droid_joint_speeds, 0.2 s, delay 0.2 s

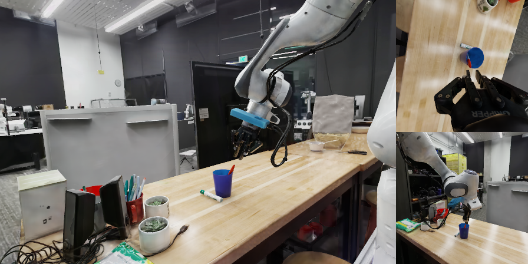R joints -5 -9 -12 -144 33 146 34, 494 -104 161, 31 24 -92, 91 19 36, 22. Camera -26 547 358, 76 -64 -12, -65 -76 -4

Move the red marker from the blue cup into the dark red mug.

[0.00, 0.00, 0.00, 0.00, 0.00, 0.00, 0.00, 0.75]
